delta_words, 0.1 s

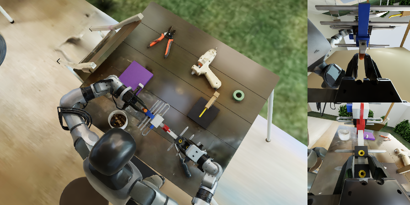R 107 1107 165, -67 34 66, 65 -16 74, 30. L -46 1005 277, 75 -1 -66, 65 -16 74, 12. Camera 1237, -1 96 29, 100 1 0

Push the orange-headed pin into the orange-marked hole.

R tipaway 0 close 30 L left 1 down 4 away 1 tipaway 0 close 12
